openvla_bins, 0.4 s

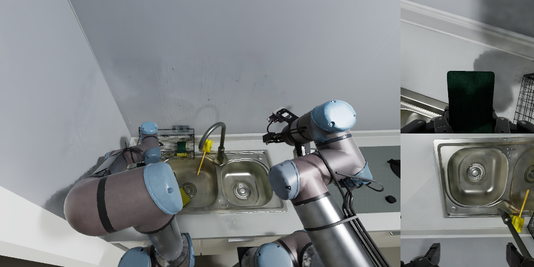R 307 32 692, 1 23 97, -100 0 1, 88. L -299 192 1004, -21 71 67, -32 -70 64, 51. Camera 957, -1 -67 -75

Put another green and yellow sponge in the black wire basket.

128 128 128 128 128 128 255 145 78 130 125 194 192 30
